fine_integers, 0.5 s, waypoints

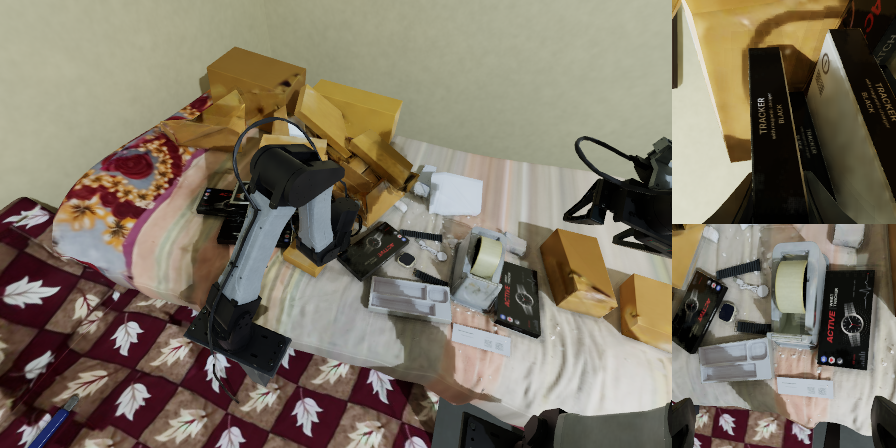R 310 -264 373, 38 29 -88, 7 -95 -29, 89. L 394 295 130, 67 72 -16, -14 -9 -99, 24. Camera -140 9 755, 60 23 -77, 37 -93 1
31003,-26449,37295,-27811,-111,-5700,8918,39419,29515,13017,-16239,6798,-5153,2351

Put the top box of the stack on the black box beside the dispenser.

32469,-21198,36134,-25563,-384,-3927,7998,38174,28763,16027,-15798,6899,-4925,0
